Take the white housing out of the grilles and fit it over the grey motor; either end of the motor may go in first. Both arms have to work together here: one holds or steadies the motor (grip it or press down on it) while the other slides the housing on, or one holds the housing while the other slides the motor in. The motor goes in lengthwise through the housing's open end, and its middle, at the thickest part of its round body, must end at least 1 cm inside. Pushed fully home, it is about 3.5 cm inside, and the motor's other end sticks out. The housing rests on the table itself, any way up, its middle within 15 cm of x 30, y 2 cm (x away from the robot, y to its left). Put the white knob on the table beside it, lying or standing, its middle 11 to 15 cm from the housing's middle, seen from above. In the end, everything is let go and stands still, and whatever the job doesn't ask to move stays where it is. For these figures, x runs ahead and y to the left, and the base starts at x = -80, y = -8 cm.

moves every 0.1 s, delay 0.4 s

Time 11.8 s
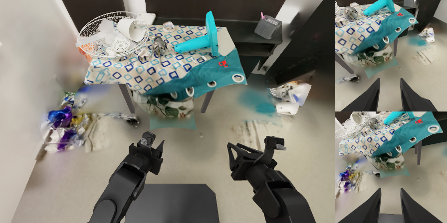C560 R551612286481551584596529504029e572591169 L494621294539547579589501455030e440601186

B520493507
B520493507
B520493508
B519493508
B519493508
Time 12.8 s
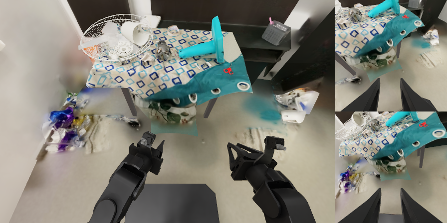C560 R549612285482551584596529503029e570591168 L493621293540547579589500455030e438601186

B520492507
B520493507
B520493508
B520493508
B519493508
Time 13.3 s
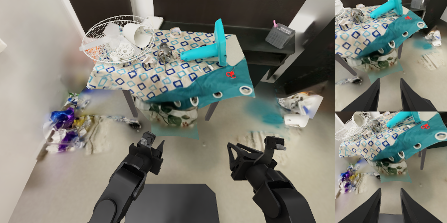C560 R544608287481551584596529504029e565587170 L487617294539547579589500455030e433597186

B519493508
B519493507
B520493507
B520493507
B520493508
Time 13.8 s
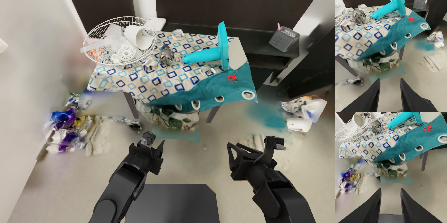C560 R545611282482551584596529503029e565590165 L488621290540547579589500455030e434600182

B520493508
B520493508
B520493508
B519493507
B519493507
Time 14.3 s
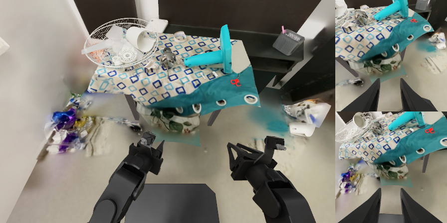C560 R551611285481551584596529504029e572590168 L495620293540547579589500455030e441600185

B519492507
B519492508
B520492508
B520493508
B520493508
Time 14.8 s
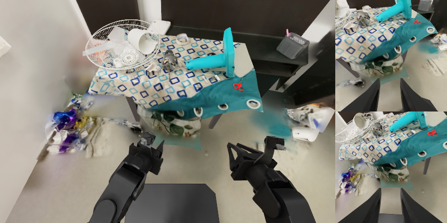C560 R548611286481551584596529504029e569590169 L491620294540547579589500455030e437600186

B520493508
B520493508
B520493507
B519493507
B519493507
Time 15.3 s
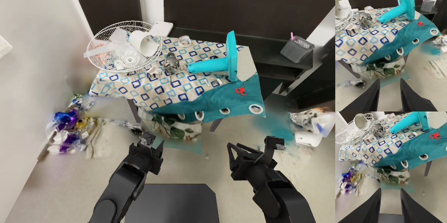C560 R548612286482551584596529503029e569591168 L492622293540547579589500455030e438601186

B519493508
B519493508
B520493508
B520492508
B520492507
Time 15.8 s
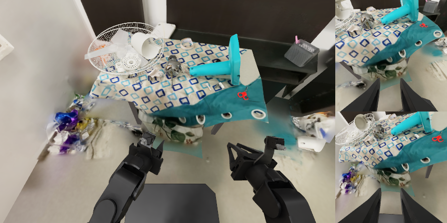C559 R551614287481551584596529504029e573593170 L495623294539547579590500455030e441603186

B520492507
B520493507
B519493508
B519493508
B519493508
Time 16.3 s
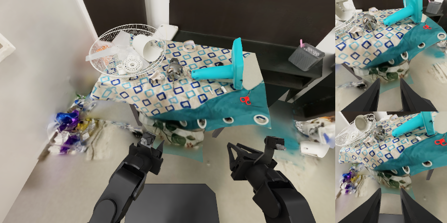C560 R549611285482551584596529503029e569590167 L492620293540547579589500454030e437600186

B519493508
B520493508
B520493507
B520492507
B520492507
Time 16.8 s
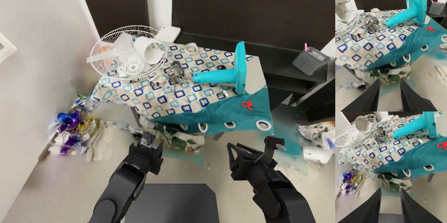C560 R549611284481551584596529504029e570590167 L492621292540547579589500455030e439601184

B519492508
B519493508
B519493508
B519493508
B520493508
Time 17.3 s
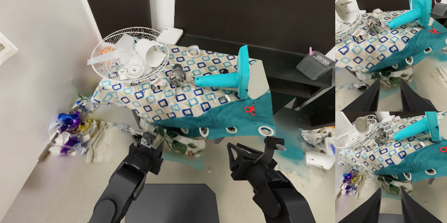C559 R548612284483551584596529502029e568591166 L492622292541547578589500453030e436601186

B520493507
B520493507
B520492507
B519492508
B519492508
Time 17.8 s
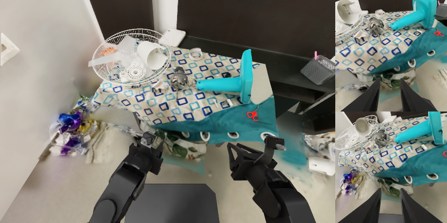C560 R547613286481551584596529504029e568592169 L490622294540547579589500455030e436602186

B519493508
B519493508
B520493507
B520493507
B520492508
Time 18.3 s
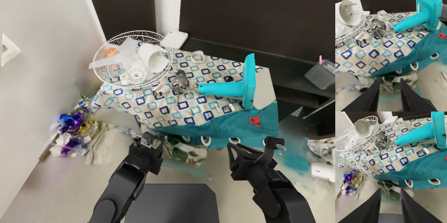C560 R549611286482551584596529504029e570590168 L492620293540547579589500455030e438600186

B520492508
B519492508
B519493507
B519493507
B519493507
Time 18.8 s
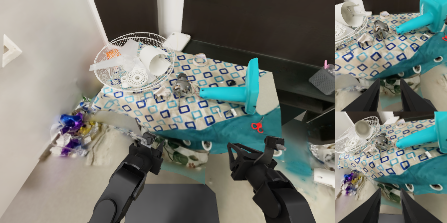C560 R549612284483551584596529502029e568591167 L492622292541547579589500454030e437602185

B520493508
B520493508
B520492508
B520492508
B519492508
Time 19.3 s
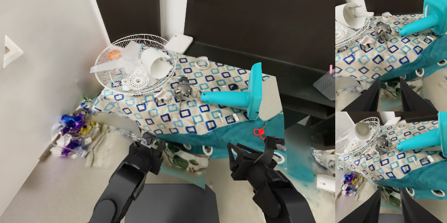C560 R552608288481551584596529505029e574587171 L495617295539547579590500456030e442597187

B519493507
B519493507
B519493508
B519493508
B520493508
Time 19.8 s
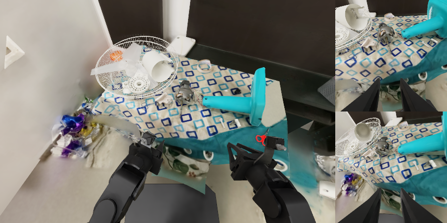C560 R550611287482551584596529503029e570591169 L493621294540547579589500455030e439601187

B520493507
B520493507
B520493507
B520493508
B519493508
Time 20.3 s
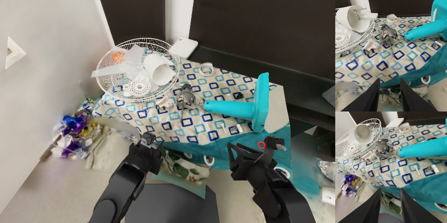C560 R548613285482551584596529503029e569592167 L492622292540547579589500455030e438602185

B519493508
B519493508
B519493507
B520493507
B520494508
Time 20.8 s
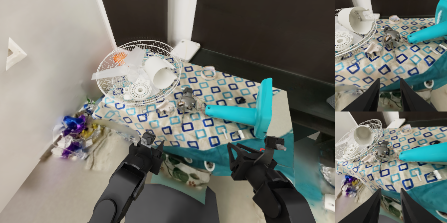C560 R549611285481551584596529505029e572590168 L493620292539547580590500456030e440600184

B520494508
B520494508
B520494507
B520494507
B520494508
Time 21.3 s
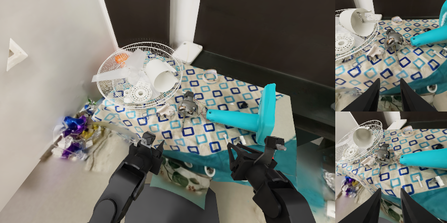C560 R549611286481551584596529504029e571590169 L493620294540547579589500455030e439600186

B520494508
B520494508
B520494508
B520494507
B520494507
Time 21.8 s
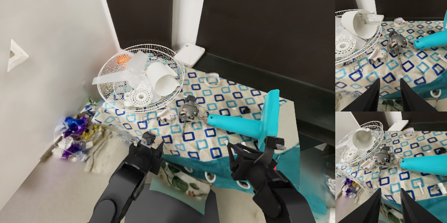C560 R551614283482551584596529503029e571593166 L494623291540547579589500454030e439603184

B520494507
B520494508
B520494508
B520494508
B520494508
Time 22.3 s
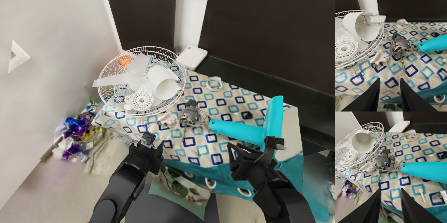C560 R548612285482551584596529503029e568591167 L492622292540547579589500454030e437601185

B515496505
B510497503
B506499501
hold
hold
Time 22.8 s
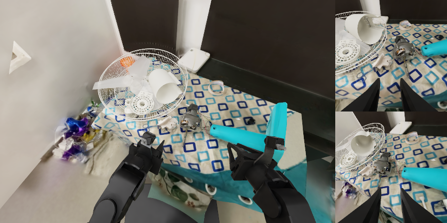C561 R550614281481551584596529504029e572593164 L493624289539547579590500456030e440603181

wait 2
R507514499495497497505
R514527499490495493505
R516527501491495492500
R518529504491495492506
R519533502489494490506
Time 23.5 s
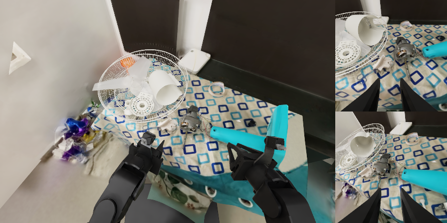C560 R549607285481552583596529504030e571586168 L492616293540547579589500455030e438596185

R519529503491496491500
R517529503491496492505
R517533501489495491505
R516528502491496492500
R513528502492497494500
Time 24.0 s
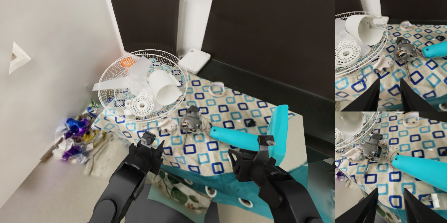C560 R555620284481568571598517510039e581587173 L492616293540547579589500455030e438596185

R510528502493496494500
R511529502493496494500
R508519502495498496500
R505516501496498497500
R503515501497498497500
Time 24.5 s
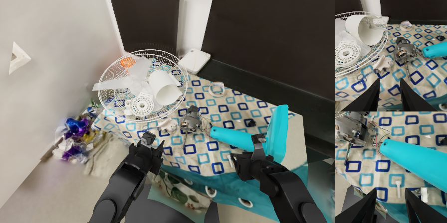C560 R562632284485579559599508514043e587588179 L492616293540547579589500455030e438596185

R505516502497498497500
R504514502497499498500
R504512502498499498500
R503511502498499498500
R503511502498498497500
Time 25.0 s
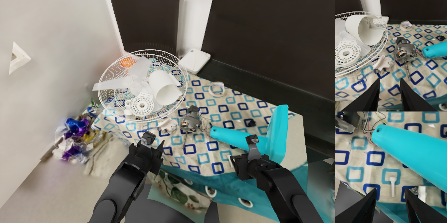C560 R564640283488584553598503517043e589589183 L492616293540547579589500455030e438596185

R503510503498498497500
R503508502
R503506502
R503504502
R502503502
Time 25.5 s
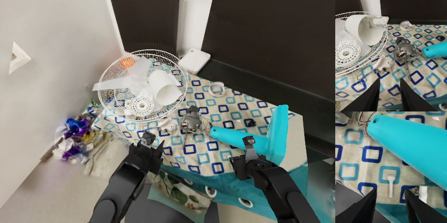C560 R565644283489586550598502519043e590590184 L492616293540547579589500455030e438596185

R502502503
R502502502
R502502503
R502502502
hold
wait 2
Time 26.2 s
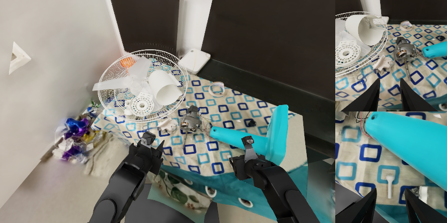C560 R565646283489586549598501519043e590590185 L492616293540547579589500455030e438596185

hold
R498505504
R497511508
R495514510
R495515508
R494510504
R494510502
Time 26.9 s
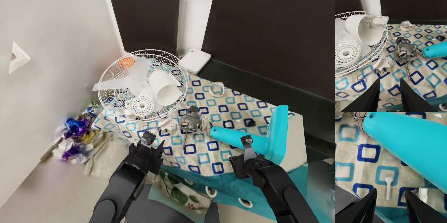C560 R566648285490587549598500520043e591591187 L492616293540547579589500455030e438596185

R494509502
R494508502
R494507501
R494507500
R495506499
